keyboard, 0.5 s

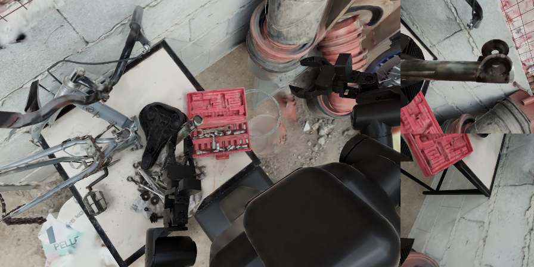R 318 799 344, -75 53 39, 46 -1 89, 94. L -61 741 115, 3 22 97, 91 40 -12, 27. Camera 965, 0 99 17, 100 0 0

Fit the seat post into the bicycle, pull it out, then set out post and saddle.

R> a164 r16 s37 i6 q7 j13 L> x27
